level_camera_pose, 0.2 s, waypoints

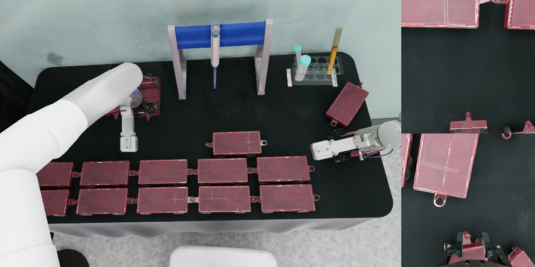R 324 818 300, -28 93 22, -20 -28 94, 30. L -246 825 439, 0 98 18, -100 0 -4, 30. Camera 886, -6 92 40, 100 7 0
R581705325472593522480472594030 L439706360500598518400500496030

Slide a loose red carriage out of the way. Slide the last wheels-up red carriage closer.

R582707325472593522480472594031 L439711360499598517400500496031
